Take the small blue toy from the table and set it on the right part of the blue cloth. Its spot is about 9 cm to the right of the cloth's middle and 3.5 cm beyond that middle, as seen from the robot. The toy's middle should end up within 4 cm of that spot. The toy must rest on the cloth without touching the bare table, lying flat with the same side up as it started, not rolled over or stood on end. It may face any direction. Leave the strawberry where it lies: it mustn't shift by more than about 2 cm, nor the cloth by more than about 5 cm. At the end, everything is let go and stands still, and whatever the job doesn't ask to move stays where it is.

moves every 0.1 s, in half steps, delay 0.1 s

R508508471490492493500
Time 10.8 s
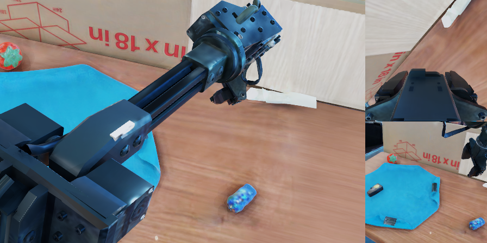C556 R508624351478590537457457579051

R520514441481488486500
R518512449484490489500
R519506447486490490500
R527508433481488484500
R526508437483492487500
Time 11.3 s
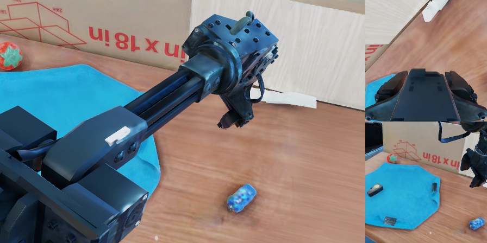C556 R510629341484596523445472579051

R524506444484492489500
R523506446485490487500
R520508450486492490500
R520504458490496491500
R516500473493498494500
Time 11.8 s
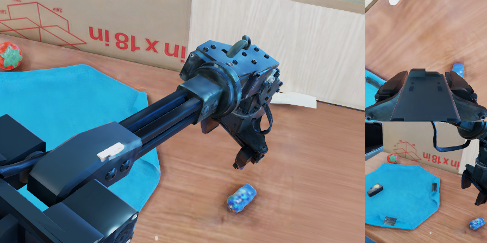C556 R513632329492599508436489576051

R515498477495498496500
R515500477495498495500
R513502475495498495500
R513500477495498495500
R514498479
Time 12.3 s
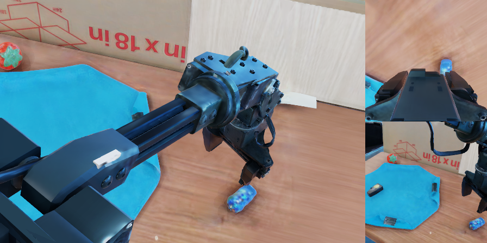C556 R514633324496600502432496574051

R514500481497500495500
R516500480495498495500
R513498485
R511498491
R510496494
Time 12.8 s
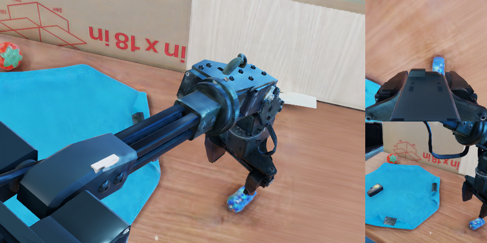C556 R515634322498600499431500572051

R510496494
R510496494
R510496494
R507496496
R505496497
hold
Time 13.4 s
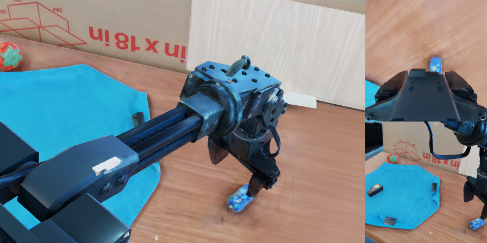C556 R516634321498600499431500573051

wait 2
R506512487
R511524474
R509520475
R504524485
R502530494
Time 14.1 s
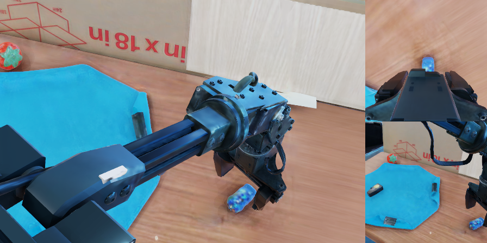C556 R518636318500600500431500572051

R497532495
R497528495
R497524495
R497522495
R497522495
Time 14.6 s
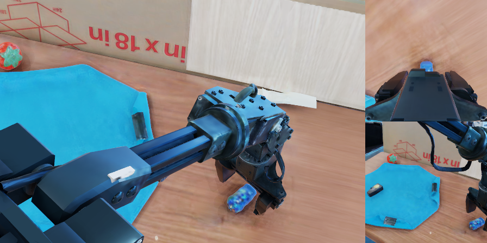C556 R519640318501600501431500572051

R497524497
R497524497
R497520497
R495514496497502503460
R497508497497502503460
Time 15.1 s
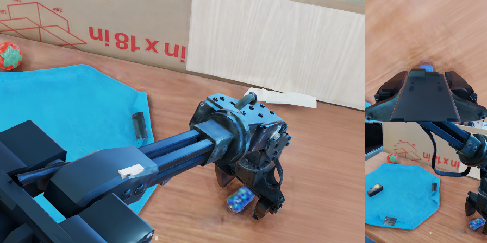C556 R519643317501600501431500572044

R497508497499500502463
R497508497499500502480
R497506497499502502480
R497506497499502502480
R499506498
R496504499
R498504499
R498504499
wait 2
R491474502
R484446506
R464442519
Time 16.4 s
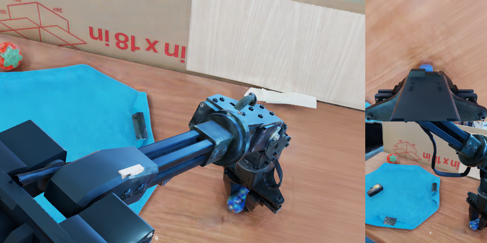C556 R518643317500600500431500572021

R447446535
R439452539502494499490
R430466543502492499490
R426476544502494499490
R424480543502492499490
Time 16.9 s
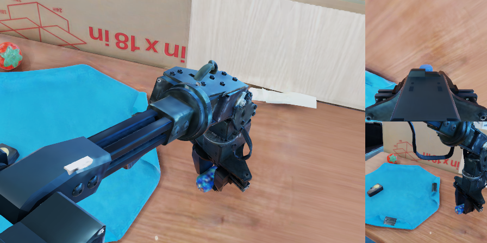C556 R508635322499600499433500574021

R422482543501492498490
R420484542501492498490
R422488541502492499490
R422492541502492499490
R423494539501492498490
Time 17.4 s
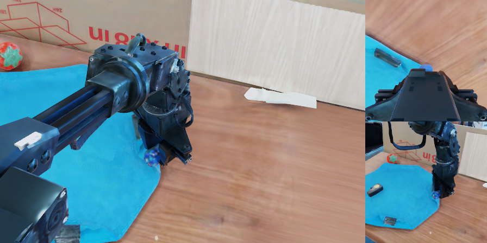C556 R491634330499600499433500574021

R427496538502492499490
R451496526502492499490
R463504523502492499490
R469514521
R471516521
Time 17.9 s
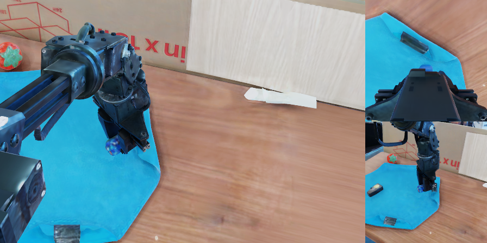C556 R480636334498600498432500573021

R476512518
R481504516
R486504513
R492504512
R495508509
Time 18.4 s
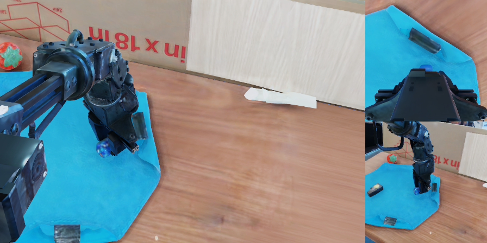C556 R477640335499600498431500572021

R493508509
R493508509
R493502509
R493496509
R494496507
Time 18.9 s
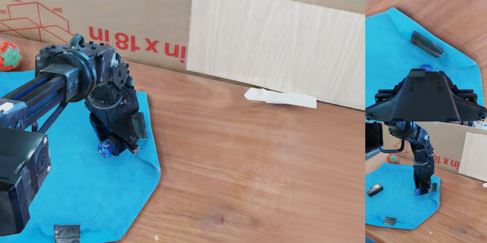C556 R477642336499600500431499572021

R494496507
R493496509
R496496507
R496496505
R497498503
R499498504
hold
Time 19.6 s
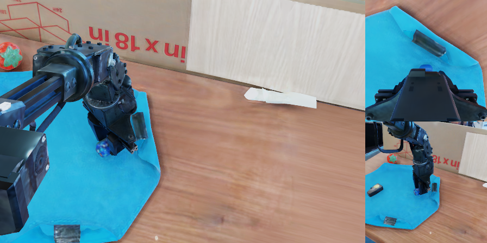C556 R476642337499600500431499572021

hold
hold
R500500500500502500514
R500500500500502500514
R500500500500500500512
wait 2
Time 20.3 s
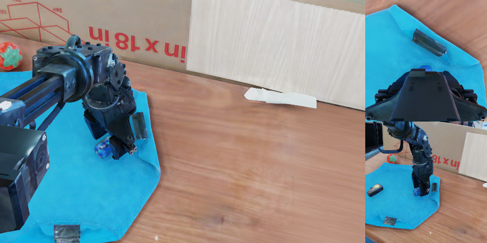C556 R476643337499600499431500572034

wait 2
R500476500500500500505
R502454501500500500505
R501422496500500500514
R498396491502500499512
R499426496504500499507
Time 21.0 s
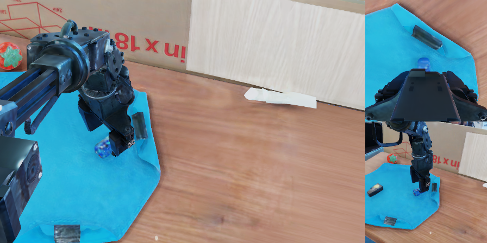C556 R476635335498600496431502572046

R501466502506500500500
R500492500
hold
hold
hold
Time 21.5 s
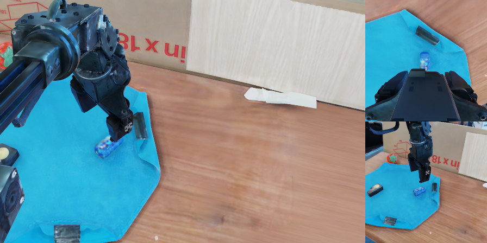C556 R476627336499600500431499572050

hold
hold
hold
hold
hold
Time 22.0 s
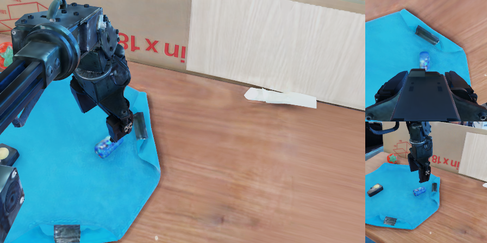C556 R476627336499600500431500572050

hold
hold
hold
hold
hold
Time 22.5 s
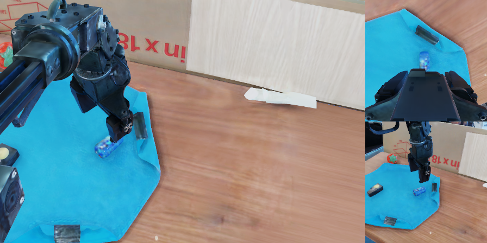C556 R476627335499600499431500572050

done
